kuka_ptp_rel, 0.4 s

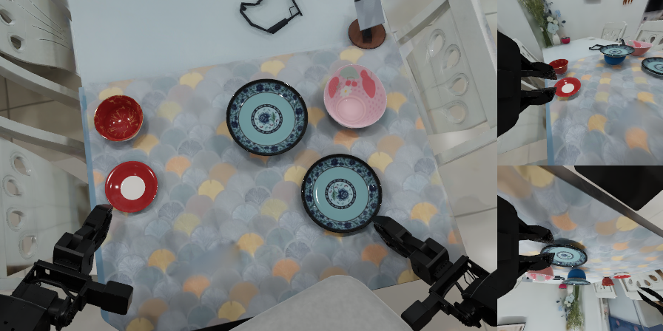R joints 48 -77 22 -120 43 17 -20, 259 -274 41, 72 42 -55, 49 25 83, 22. L joints 41 80 -3 -128 -33 16 -11, 385 278 108, 65 -34 -68, -58 36 -73, 18. Camera 180 31 1091, 24 -5 -97, -20 -98 0

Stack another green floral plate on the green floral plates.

R: PTP_REL {A1 -15.10, A2 8.92, A3 1.64, A4 -4.75, A5 4.77, A6 -1.05, A7 20.78}
L: GRIP(18.7)
